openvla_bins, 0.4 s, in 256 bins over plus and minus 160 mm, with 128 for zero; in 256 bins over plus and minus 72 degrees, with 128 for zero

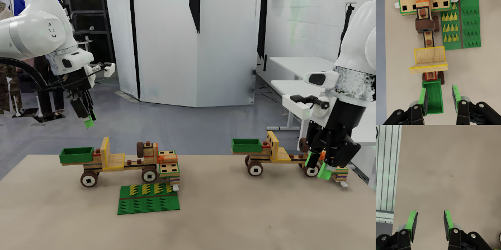R 283 96 635, -24 92 31, -15 -35 93, 40. L -290 -11 867, 23 89 39, 15 37 -92, 40. Camera 528, 0 -93 -36

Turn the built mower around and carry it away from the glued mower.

128 128 128 128 128 128 127 128 128 128 128 128 128 126
